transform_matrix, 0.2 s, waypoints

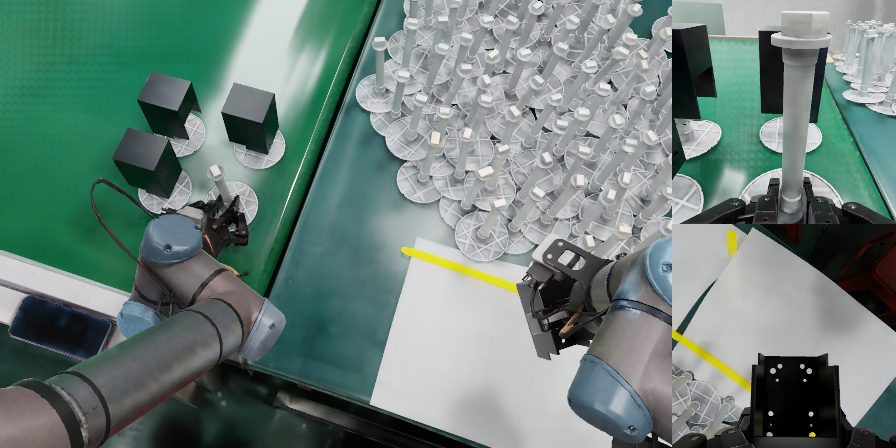R 414 -320 233, 13 7 -99, -42 91 1, 63. L 596 203 55, 85 -15 -50, -17 -98 0, 21. Camera 154 -44 1099, 38 5 -93, 13 -99 0
right matrix: -0.899 -0.419 0.129 0.414 -0.413 0.908 0.073 -0.320 -0.148 0.012 -0.989 0.233; gripper: 0.063
left matrix: 0.490 -0.174 0.854 0.596 -0.085 -0.985 -0.151 0.203 0.867 0.001 -0.498 0.055; gripper: 0.021

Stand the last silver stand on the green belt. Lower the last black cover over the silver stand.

right matrix: -0.830 -0.475 0.293 0.500 -0.445 0.880 0.166 -0.278 -0.336 0.007 -0.942 0.241; gripper: 0.024
left matrix: 0.491 -0.173 0.854 0.596 -0.085 -0.985 -0.151 0.203 0.867 0.001 -0.499 0.055; gripper: 0.000
